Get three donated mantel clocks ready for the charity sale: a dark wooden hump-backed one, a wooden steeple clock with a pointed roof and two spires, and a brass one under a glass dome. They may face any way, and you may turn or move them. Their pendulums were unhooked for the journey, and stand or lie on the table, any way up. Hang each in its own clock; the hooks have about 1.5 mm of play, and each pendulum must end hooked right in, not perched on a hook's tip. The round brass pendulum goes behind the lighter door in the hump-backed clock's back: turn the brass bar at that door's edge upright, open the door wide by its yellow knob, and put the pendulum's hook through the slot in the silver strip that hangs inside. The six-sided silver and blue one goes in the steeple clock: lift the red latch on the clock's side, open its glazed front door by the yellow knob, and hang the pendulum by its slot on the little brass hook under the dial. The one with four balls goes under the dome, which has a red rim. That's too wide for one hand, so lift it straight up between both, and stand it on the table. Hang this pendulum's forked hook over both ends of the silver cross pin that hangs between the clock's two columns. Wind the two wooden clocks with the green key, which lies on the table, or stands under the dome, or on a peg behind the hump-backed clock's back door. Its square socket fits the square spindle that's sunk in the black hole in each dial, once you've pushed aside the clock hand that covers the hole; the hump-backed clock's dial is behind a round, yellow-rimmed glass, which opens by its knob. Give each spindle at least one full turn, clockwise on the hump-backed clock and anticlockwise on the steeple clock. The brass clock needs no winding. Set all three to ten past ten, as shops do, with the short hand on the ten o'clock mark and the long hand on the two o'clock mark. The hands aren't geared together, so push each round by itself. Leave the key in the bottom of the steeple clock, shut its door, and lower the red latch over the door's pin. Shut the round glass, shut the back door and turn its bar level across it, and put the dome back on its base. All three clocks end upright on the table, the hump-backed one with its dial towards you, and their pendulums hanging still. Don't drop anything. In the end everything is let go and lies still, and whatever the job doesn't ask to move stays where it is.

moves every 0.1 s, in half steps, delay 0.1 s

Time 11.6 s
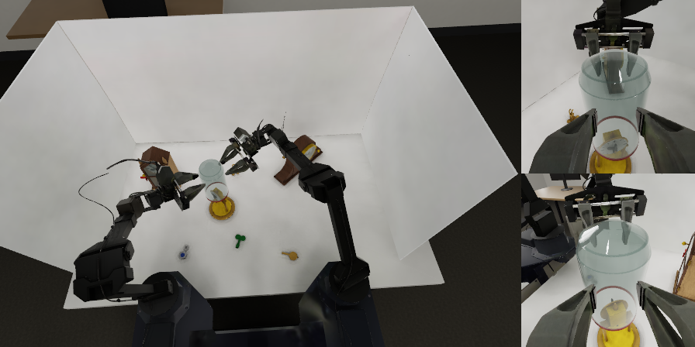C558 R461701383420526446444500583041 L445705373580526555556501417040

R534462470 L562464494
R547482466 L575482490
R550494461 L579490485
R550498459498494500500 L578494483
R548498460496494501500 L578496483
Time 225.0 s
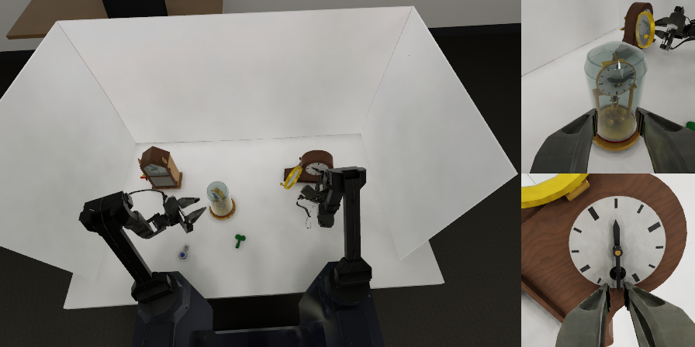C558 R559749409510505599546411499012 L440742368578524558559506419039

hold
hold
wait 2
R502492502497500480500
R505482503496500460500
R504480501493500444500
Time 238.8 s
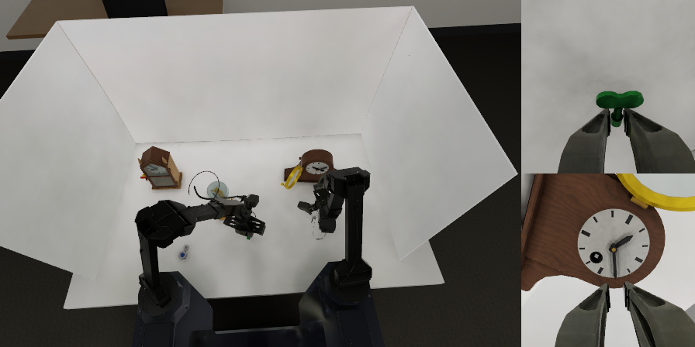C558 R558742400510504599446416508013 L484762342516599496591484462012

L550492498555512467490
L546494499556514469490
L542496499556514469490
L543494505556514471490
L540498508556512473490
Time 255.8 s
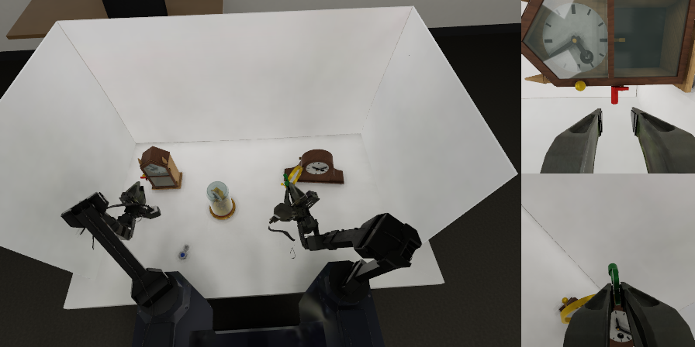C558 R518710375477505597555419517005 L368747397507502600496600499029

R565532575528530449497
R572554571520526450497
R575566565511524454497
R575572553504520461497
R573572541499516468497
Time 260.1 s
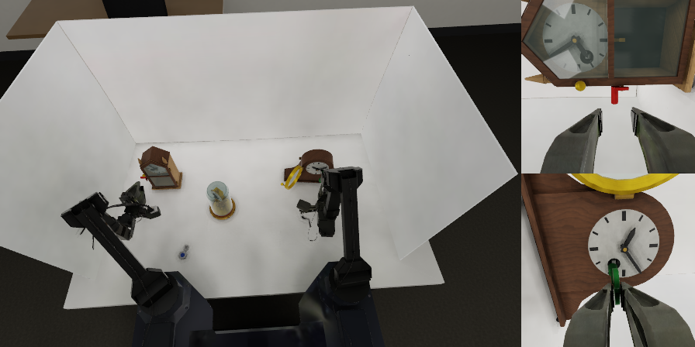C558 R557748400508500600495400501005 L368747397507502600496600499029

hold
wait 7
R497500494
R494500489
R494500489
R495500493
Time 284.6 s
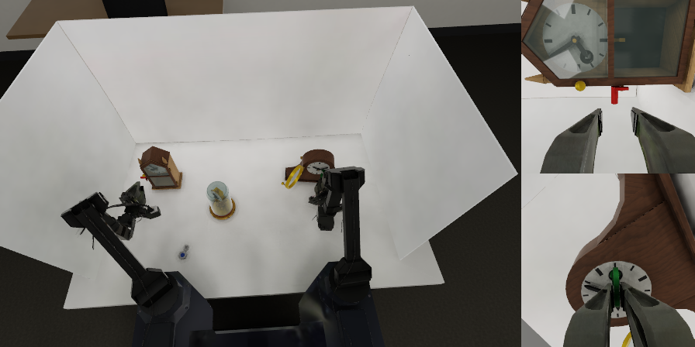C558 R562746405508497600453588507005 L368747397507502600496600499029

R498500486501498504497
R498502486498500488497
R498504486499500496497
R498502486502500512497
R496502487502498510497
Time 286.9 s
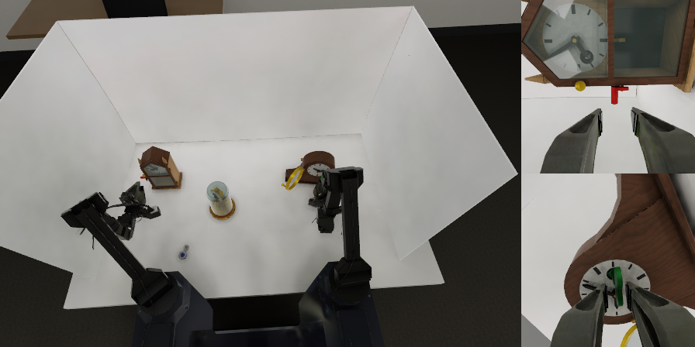C558 R562747403508497600451587507018 L368747397507502600496600499029

R506498509
R506498509
R507498507
R507498503
R506498501
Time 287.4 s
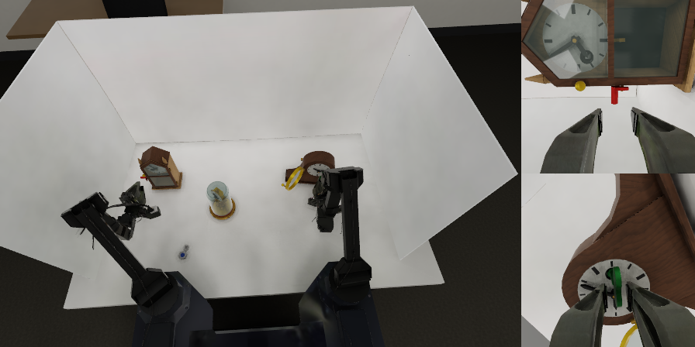C558 R561747404507497600451587506018 L368747397507502600496600499029

R504500501
hold
hold
hold
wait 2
R500500500500500500483
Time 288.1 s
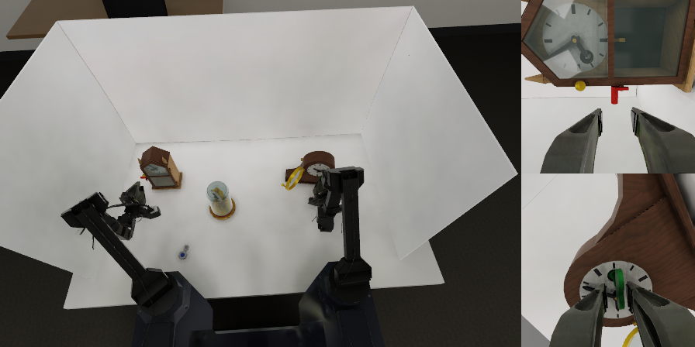C558 R562746405508497600451587507018 L368747397507502600496600499029

R500500500500500500483
R500500500500500500493
hold
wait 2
R500502498499500492498
R499502494497500484498
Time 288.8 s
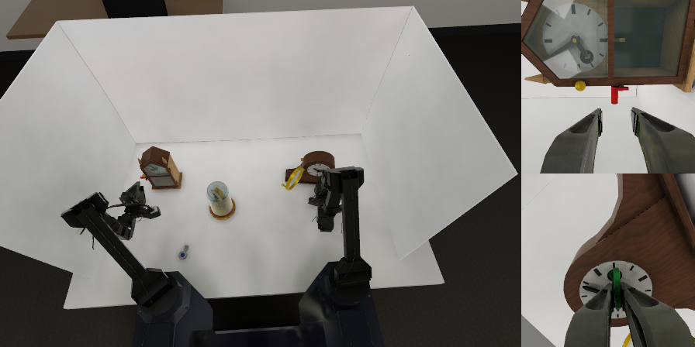C558 R562746405508497600452587507004 L368747397507502600496600499029

R499502492500500502498
R500500490502500522498
R500500490501500506498
R500498488499500482498
R500502486499500494498
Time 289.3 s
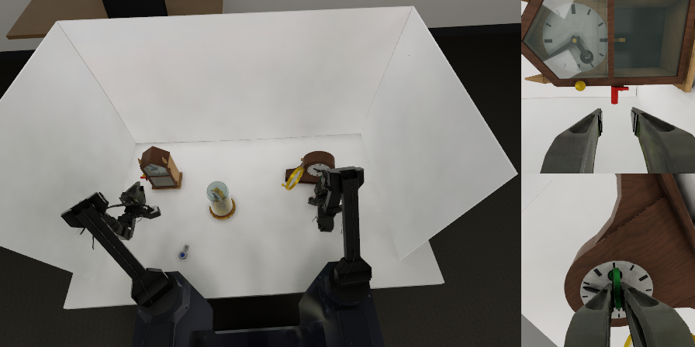C558 R562746404508497600452587507004 L368747397507502600496600499029

R498502486501498518498
R496502487501500506498
R497504484497500482498
R497504484499500494498
R497502484501498518498
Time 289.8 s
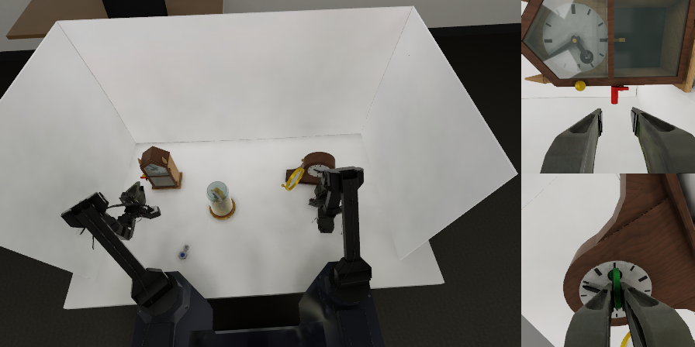C558 R562746403508497600454588507004 L368747397507502600496600499029

R497500484501500506498
R497500484499500482498
R495502485499500494498
R493502485501498518498
R493502485501498506498
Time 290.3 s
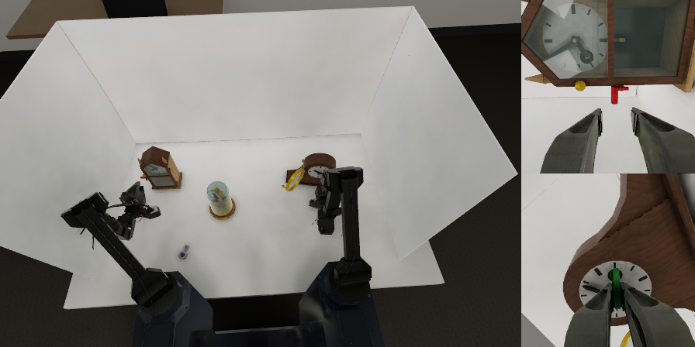C558 R562746402509497600452587507004 L368747397507502600496600499029

R493506485499500480498
R493504485498498488498
R493502485499498506498
R494502487500498510498
R494502489499498506498
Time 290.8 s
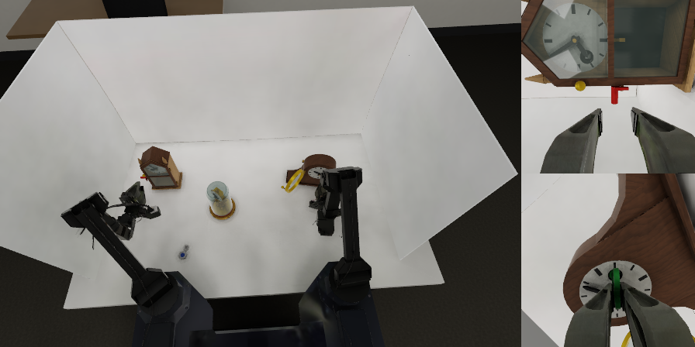C558 R562746401509496600453588508004 L368747397507502600496600499029

R494504489
R494504489
R492502489
R494502489
R495502493
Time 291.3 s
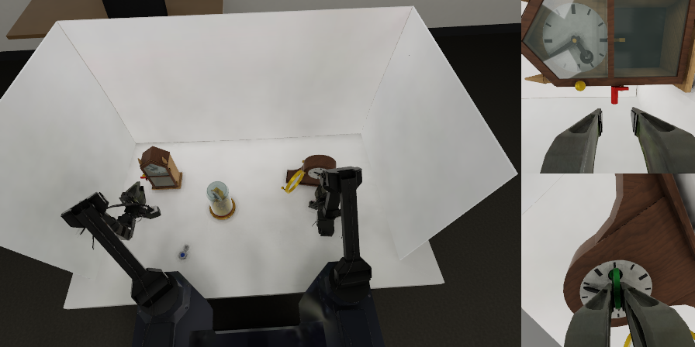C558 R562746400509496600451587508004 L368747397507502600496600499029

R495504495
R497502496
R498502498
R498504498
R498502498
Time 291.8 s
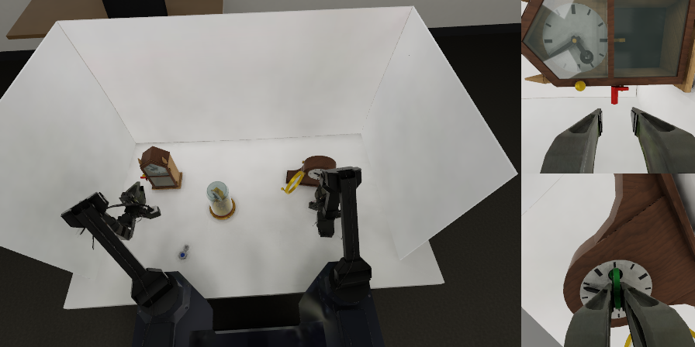C558 R562746399509496600451587508004 L368747397507502600496600499029

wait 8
R499502506
R500502512
R501500516
R501500520
R501500516500500500516
R500500512500500498516
R502496510502502498511
R508494509
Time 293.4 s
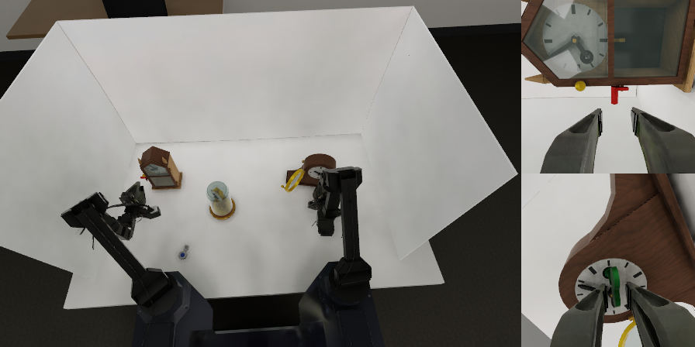C558 R561747401507498600450587505018 L368747397507502600496600499029

R509494509
R509494509
R509494507
R507494505
R507496503
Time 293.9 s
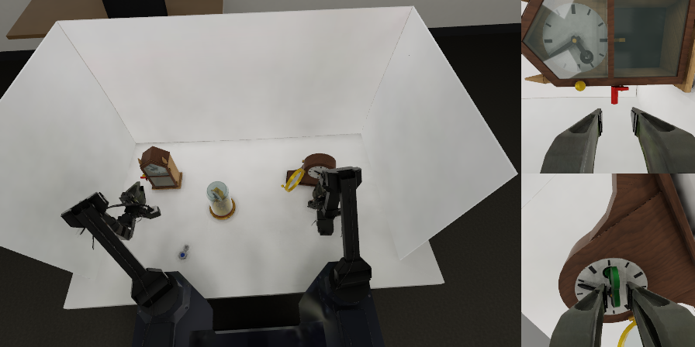C558 R561747401507497600451587506018 L368747397507502600496600499029

R505496503
R502496502
R502496502
R502496502
hold
hold
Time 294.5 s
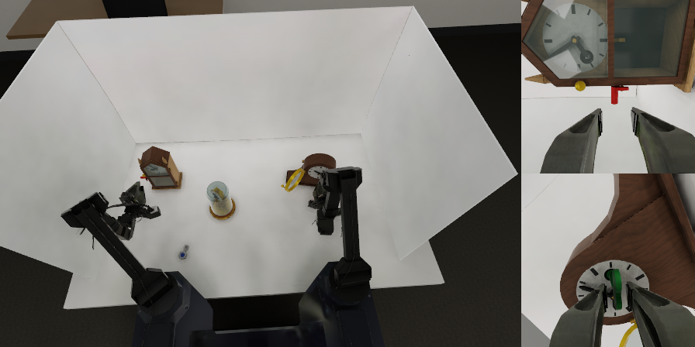C558 R562747402508497600451587507018 L368747397507502600496600499029

hold
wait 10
R503500493502506502500
R506502489504514501500
R504504487504514501500
R498510488502506502500
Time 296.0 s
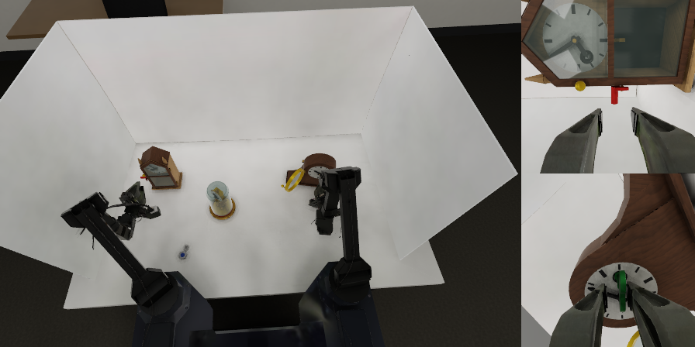C558 R563745401514494599452587512018 L368747397507502600496600499029

R499510492
R499512496
R497510496
R497512496
R499512496
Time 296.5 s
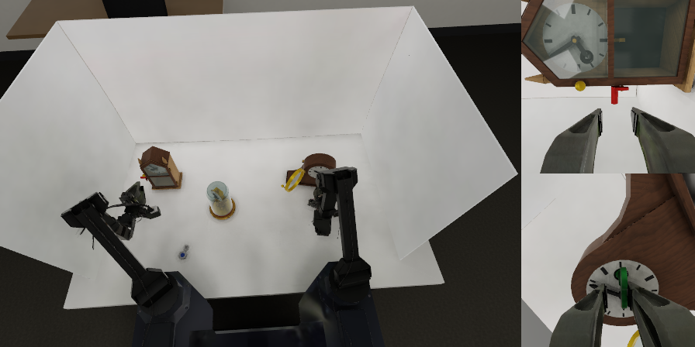C558 R563745400515493599452587514018 L368747397507502600496600499029

R497508496
R498506498
R498504498
hold
hold
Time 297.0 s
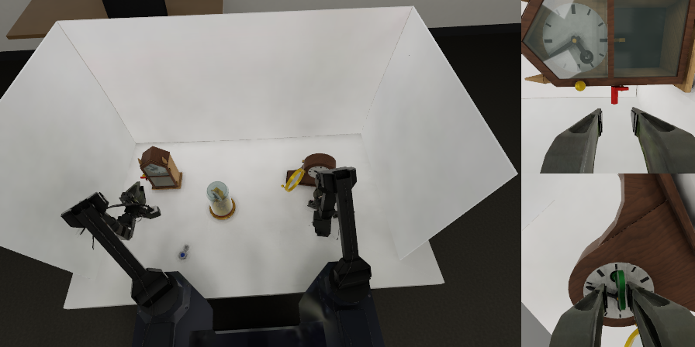C558 R563747400515494599451586513018 L368747397507502600496600499029

hold
R496500499498500498500
R491500497
R492500499
R496498501
hold
R502498500
R502496500
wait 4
R502496502
hold
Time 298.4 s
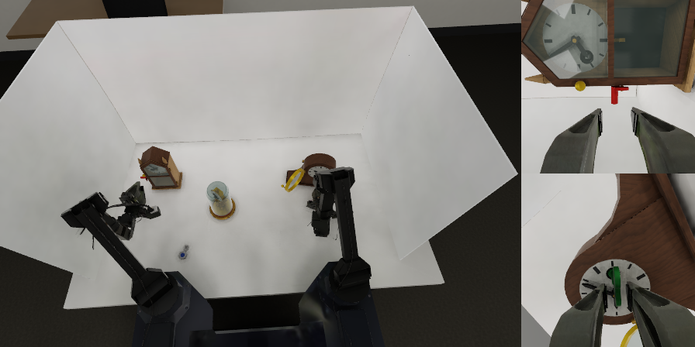C558 R562747400515495599452587512018 L368747397507502600496600499029

hold
hold
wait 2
R502500500498502500482
R500500500498500500482
R502500498498500500493
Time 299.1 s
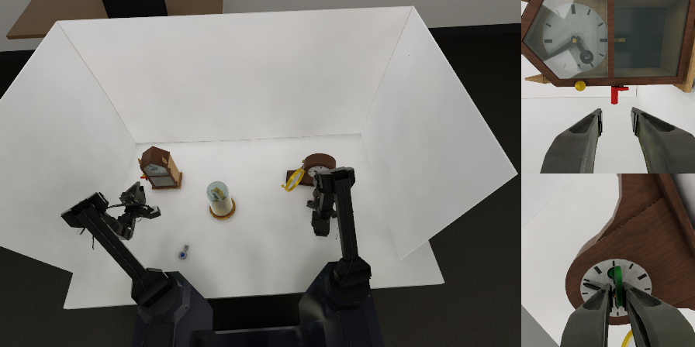C558 R562747400516495599452587512006 L368747397507502600496600499029

hold
hold
hold
R498502498498502490497
R497504496496502478497
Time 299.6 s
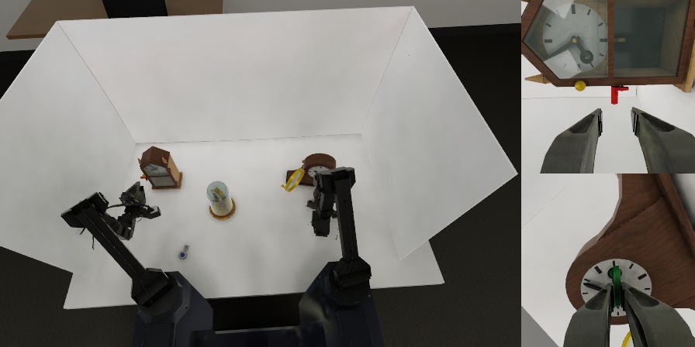C558 R562746400516495599453587512005 L368747397507502600496600499029

R497502494500500502497
R501500494504498528497
R499500492501500508497
R500498490496502476497
R499500492499500494497
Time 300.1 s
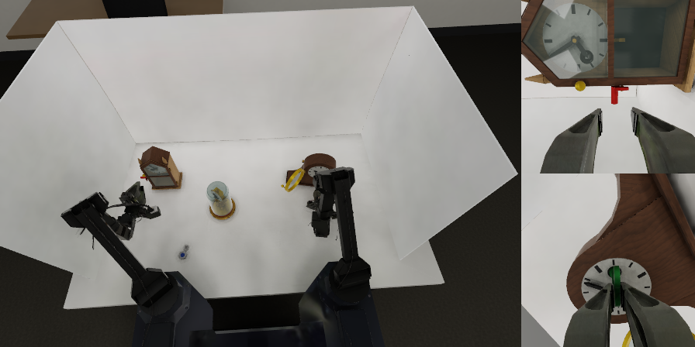C558 R562746399516496599453587511005 L368747397507502600496600499029

R499502492506498525497
R497502492503500508497
R497504492498502476497
R499504492499500492497
R498502490504498524497
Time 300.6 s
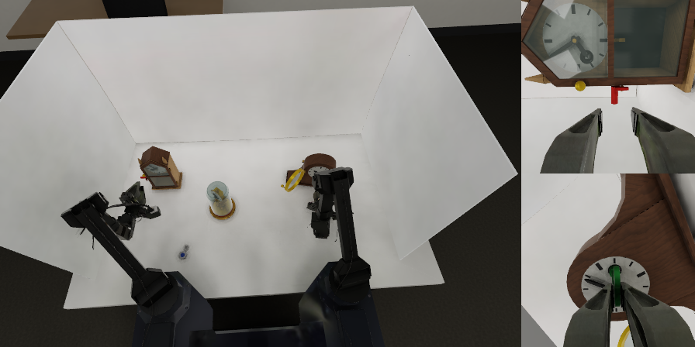C558 R562746398516495599455589511005 L368747397507502600496600499029

R498500490501500508497
R500500490496502476497
R498502490499500492497
R499502492506500523497
R499502492505500517497
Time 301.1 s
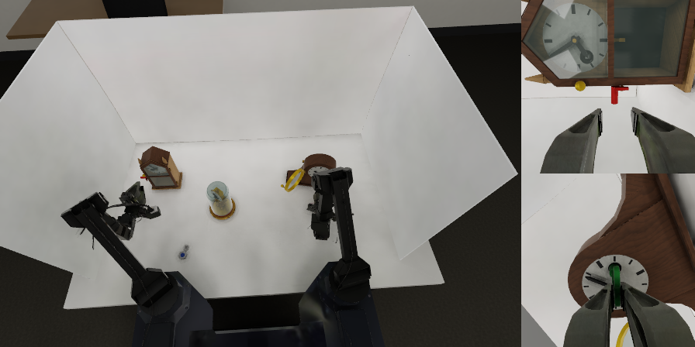C558 R561746396516495599453588511005 L368747397507502600496600499029

R498504490499500496497
R499508492499500492497
R499508494
R497508496
R497508496
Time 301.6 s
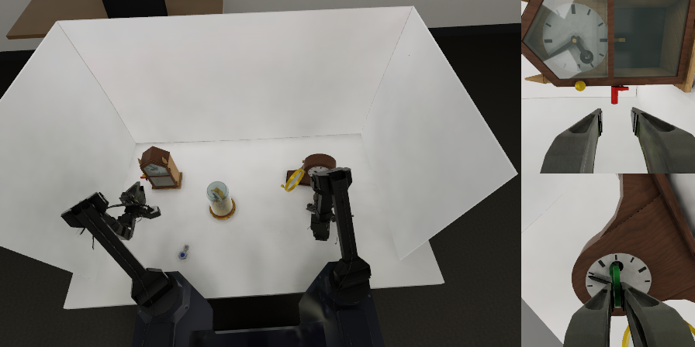C558 R562746396516495598451586513005 L368747397507502600496600499029

R497508496
R497506496
R499506496
R500504498
hold
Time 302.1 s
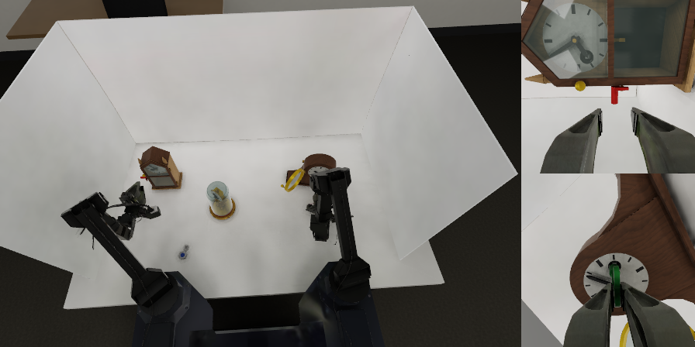C558 R561746395516495599451586512005 L368747397507502600496600499029

hold
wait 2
R495496485490500502497
R495494468482500503497
R482478464483498509497
R476466467486496512497
